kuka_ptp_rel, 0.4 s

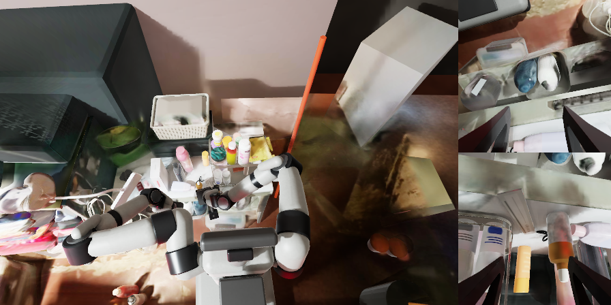R joints -80 5 -114 -105 -55 25 -56, 342 102 91, 56 11 -82, -19 98 0, 60. L joints -18 100 -42 -143 -79 -46 -33, 250 258 88, 8 -2 -100, 23 97 0, 47. Camera -126 28 1225, 51 -3 -86, -8 -100 -1

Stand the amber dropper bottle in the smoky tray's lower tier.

R: PTP_REL {A1 1.48, A2 -0.27, A3 0.55, A4 1.40, A5 -2.66, A6 -2.15, A7 0.16}
R: GRIP(60.3)
L: PTP_REL {A1 -10.98, A2 -4.90, A3 -12.53, A4 5.08, A5 -3.01, A6 -0.70, A7 0.72}
L: GRIP(48.2)
